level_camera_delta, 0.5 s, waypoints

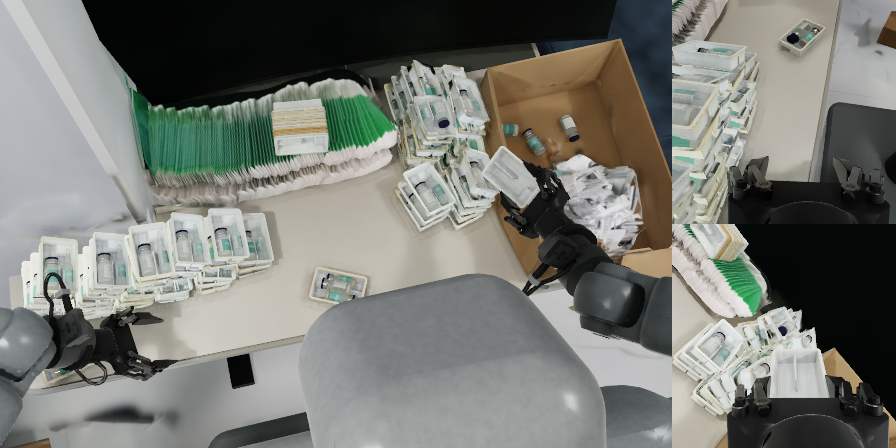R 292 1151 567, -27 48 84, 50 -67 55, 60. L -280 1262 320, 55 80 24, 40 0 -92, 74. Camera 1350, 0 92 39, 100 0 0

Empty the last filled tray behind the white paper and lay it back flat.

R478534442487518536498 L421504485500498500501
